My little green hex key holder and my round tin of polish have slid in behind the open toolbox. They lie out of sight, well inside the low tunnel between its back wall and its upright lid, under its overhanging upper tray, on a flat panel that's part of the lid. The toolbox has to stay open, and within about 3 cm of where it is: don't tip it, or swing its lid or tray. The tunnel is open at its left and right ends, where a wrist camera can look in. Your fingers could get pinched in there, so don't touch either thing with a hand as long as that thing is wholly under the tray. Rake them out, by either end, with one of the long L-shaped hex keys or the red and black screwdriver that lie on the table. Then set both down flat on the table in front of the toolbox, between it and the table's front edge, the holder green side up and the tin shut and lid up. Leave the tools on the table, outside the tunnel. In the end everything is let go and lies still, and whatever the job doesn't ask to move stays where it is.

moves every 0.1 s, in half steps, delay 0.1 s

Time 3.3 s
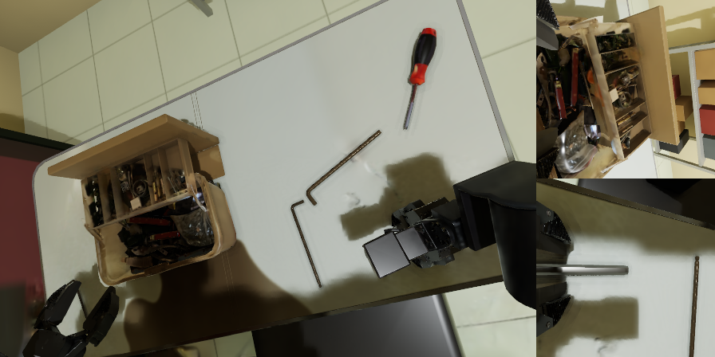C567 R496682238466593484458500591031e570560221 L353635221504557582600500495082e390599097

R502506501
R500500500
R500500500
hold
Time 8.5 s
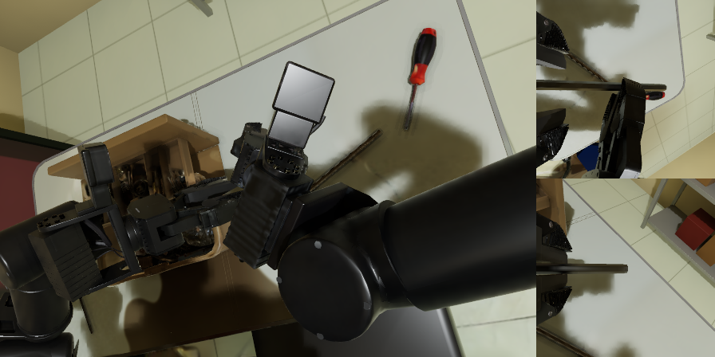C567 R450627282471581551581549469013e546550249 L440623261558571540581450469043e350609190

L523534514499500497487
L521536512496500499495
L513522505498502499468
L504508499498502499469
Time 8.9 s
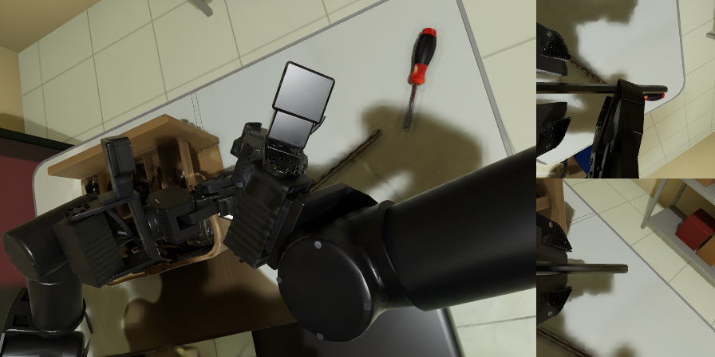C567 R450627282470580552581549469013e546550249 L444629264559570539581449469021e353611191

L502502501498500499479
L502502501500500500485
L502502501500500500485
L501502498500500500485
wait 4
R500498500500498500540
R500498500500498500540
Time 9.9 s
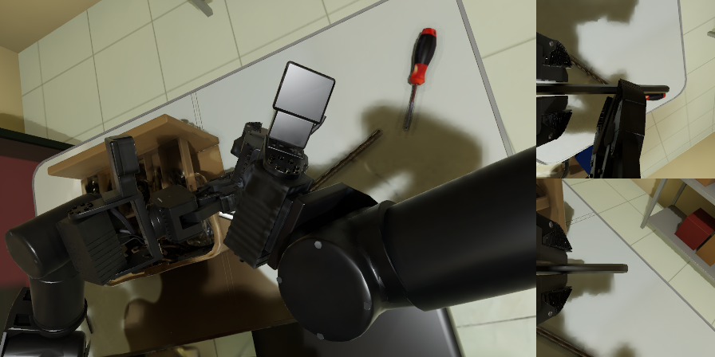C567 R449626282470580551582550470027e546550249 L444629264559571539581449469016e353612191

R502500501500502500540
R504504501498502499522
R503504497498500499510
hold
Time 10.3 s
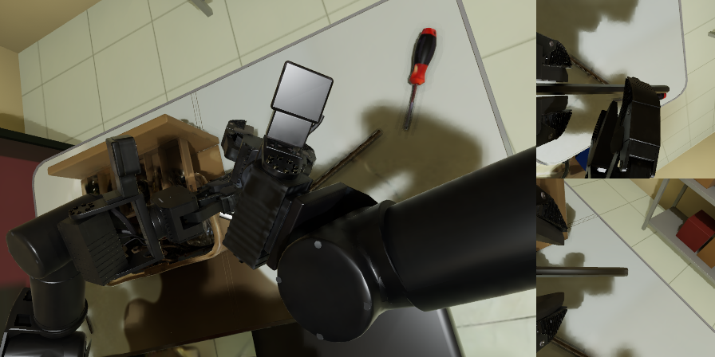C567 R449626282470580551581550470057e546550249 L444630264559571539581449469016e353612191

hold
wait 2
R505490491
R510478484
R513466479504492501500 L497500501505504510490
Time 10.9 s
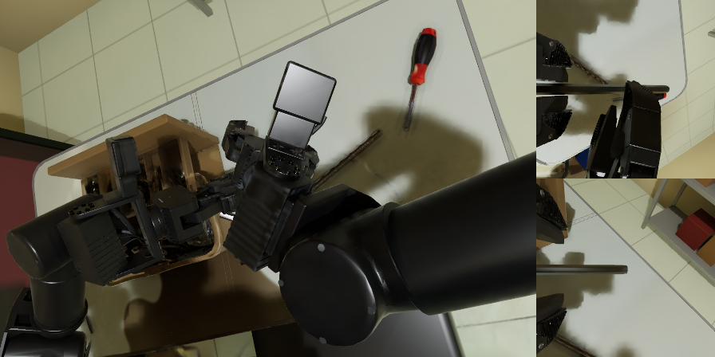C567 R451623280470580551582550470058e551549245 L444630264558571539581451469016e353610193

R517462476506484500500 L493500502510510520490
R524474481511472499500 L488494504522524539490
R525484488517460500500 L482494504531536557490
R532502494521450501500 L478492507539542564490
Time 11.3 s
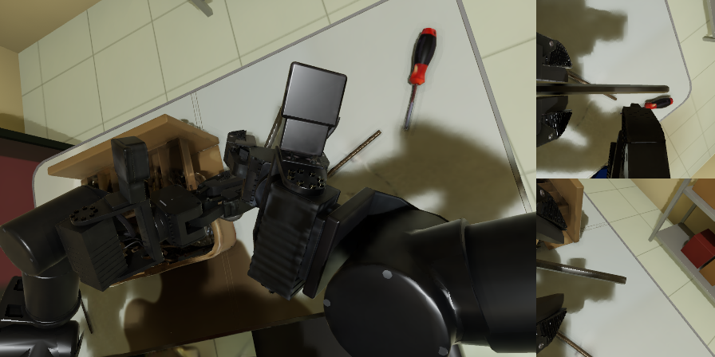C567 R455619275457575550586552497058e564552230 L440630264541581542583485447016e353603202

R533510503524442504500 L478492509545544566490
R538516507526438505500e553558387 L476494513552544564490e497426558
R542518508527434507500e531544416 L479494512555544561490e493434544
R547520510524434510500 L472496514561544557490
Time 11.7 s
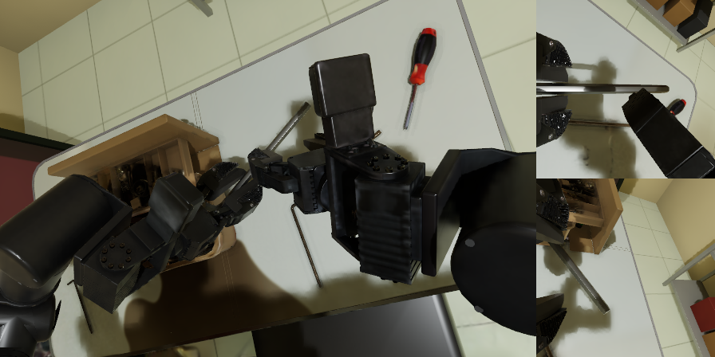C567 R459621274434564538575552541058e574559214 L436630266523577560562536430016e353594211

R545516511519440513500 L476496513563544551490
R540512512516442516500 L485498507562542542490e462478483
R537512510512442519500 L485498507564542537490e430422489
R536516506510444520500 L481492512572546535490e422382494
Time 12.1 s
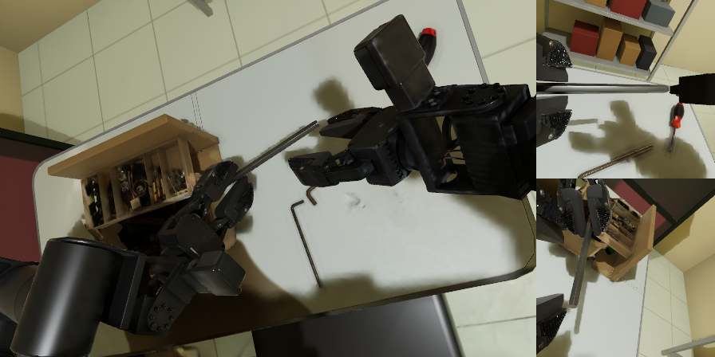C567 R467623275413549505533551579058e573559214 L433629270524550584523581446016e348585211

R536520506506446519500 L480492508581552536490e437374499
R527524503504452518500 L481498500579554534490e458386505
R516526501503458516500 L478502497578554531490e482408511
R502530494501468509500 L476508496561540525490e496440511
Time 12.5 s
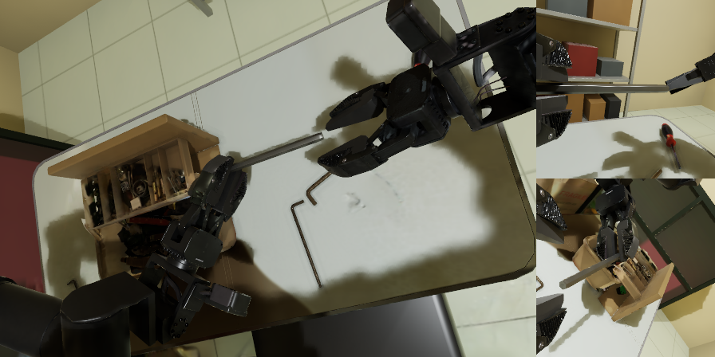C567 R470625274410537477499551586058e568556226 L432626272542515590501598483016e342572212

R487528494502478507500 L479514495538526519490
R477522488501488504500 L492504499516510510490
R472520488 L496496505506502502490
R482510492 L501494504
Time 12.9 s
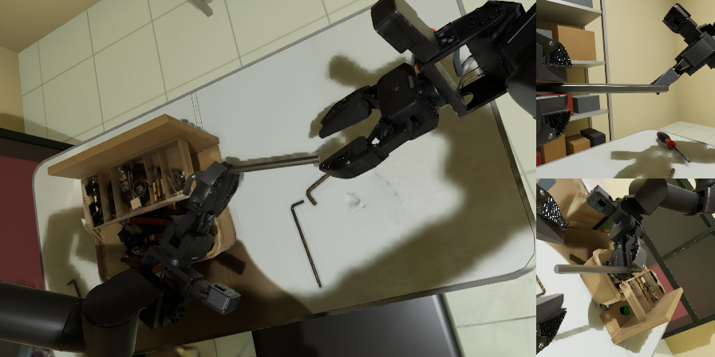C567 R466630273411535469490550586058e562556235 L429629271551506586491600498016e341567213

R494502494 L499494504
L499492504
L499492504
L499494504
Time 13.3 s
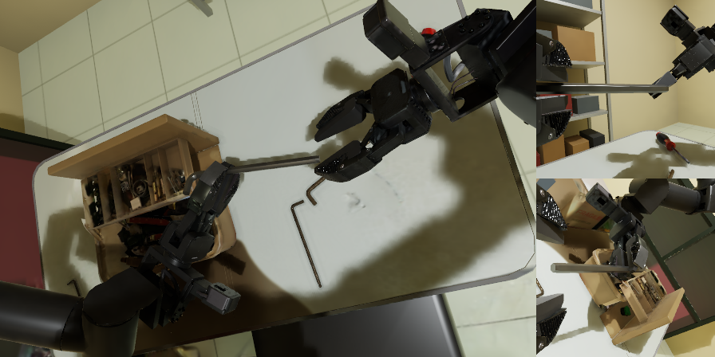C567 R466630272411534469489550586058e561556236 L429628271551505586492600499016e341566213

hold
hold
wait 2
R491502497501500498472
R483506494503502499472
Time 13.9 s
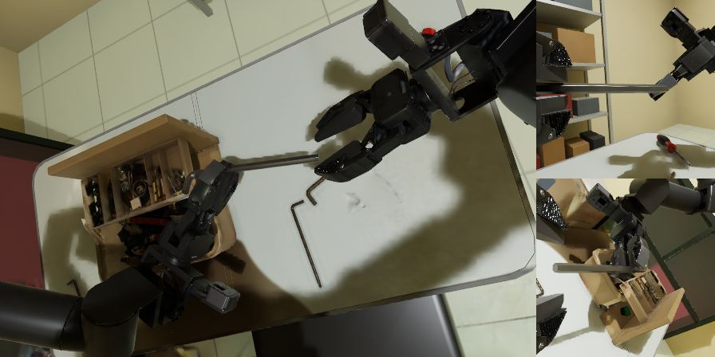C567 R465630272411535469490550586053e561556236 L429628271551505586492600499016e341566213

R480506491504500499478
R480506491504500499492
R487504495502500501468
R495500496500500500469
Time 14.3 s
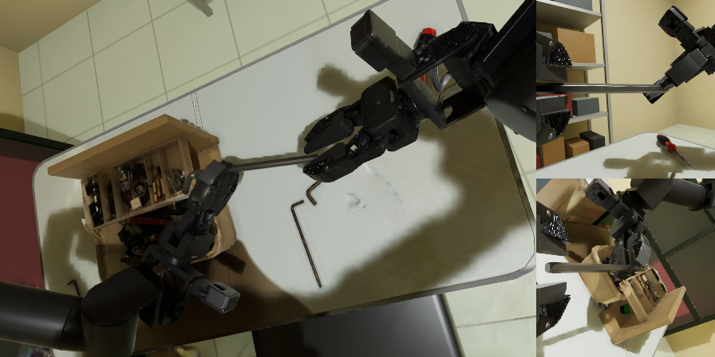C567 R462632270411536471490548587022e561556236 L429628271551505586492600499016e341566213

R498500499500500500479
R500500500500500500488
R499500502500500500488
R499500502500500500488
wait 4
L500500500500500500531
L500500500500500500531
